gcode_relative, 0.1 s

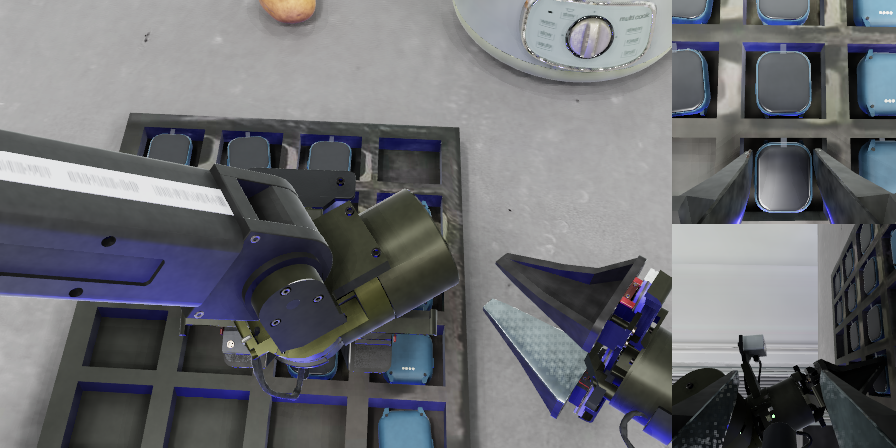R 276 -89 155, 44 90 0, 0 0 -100, 52. L 281 41 48, 43 6 -90, 15 -99 0, 42. Camera -34 -38 625, 58 11 -80, 19 -98 0

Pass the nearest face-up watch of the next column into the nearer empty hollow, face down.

T1 G91 G1 X-0.1 Y0.0 Z0.3 A0.0 B0.0 C0.0 S52.3
T2 G91 G1 X-0.2 Y-0.1 Z-1.3 A0.0 B0.0 C0.0 S42.3
